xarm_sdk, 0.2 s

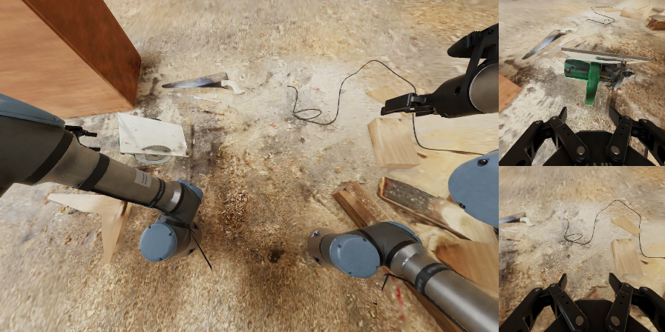R 373 -370 415, 46 0 -89, -1 -100 0, 87. L 378 719 158, 33 -54 -77, -83 -55 3, 87. Camera 68 5 765, 35 4 -93, 6 -100 -2
right.set_servo_cartesian([373.5, -369.7, 415.1, -179.8, -27.4, -1.0])
right.set_gripper_position(843)
left.set_servo_cartesian([377.7, 718.7, 158.1, 177.8, -39.5, -55.2])
left.set_gripper_position(847)

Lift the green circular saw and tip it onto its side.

right.set_gripper_position(850)
left.set_servo_cartesian([376.8, 707.6, 109.9, 180.1, -45.3, -66.4])
